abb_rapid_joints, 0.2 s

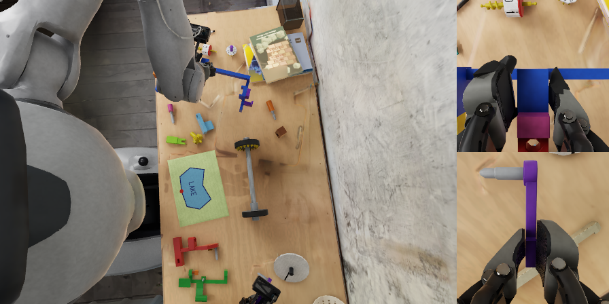R joints 33 -73 -104 -108 19 1 -27, 373 -308 59, 35 26 -90, 77 -63 12, 9. L joints -34 -47 75 -128 -133 13 71, 281 416 140, 22 60 -77, 94 -34 0, 26. Camera 310 -26 949, 2 19 -98, 99 -10 0
T_ROB_R: MoveAbsJ [33.2,-72.6,-103.7,-107.8,19.5,0.8,-27.3], vmax, fine, tool0;
T_ROB_R: g_MoveTo 9.2;
T_ROB_L: MoveAbsJ [-34.2,-47.0,74.7,-128.3,-133.1,13.3,70.6], vmax, fine, tool0;
T_ROB_L: g_MoveTo 26.2;

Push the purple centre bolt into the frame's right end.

T_ROB_R: MoveAbsJ [37.4,-76.0,-99.3,-110.2,30.3,-2.4,-16.8], vmax, fine, tool0;
T_ROB_R: g_MoveTo 0.0;
T_ROB_L: MoveAbsJ [-37.6,-50.0,72.5,-132.2,-133.7,15.4,72.0], vmax, fine, tool0;
T_ROB_L: g_MoveTo 0.0;
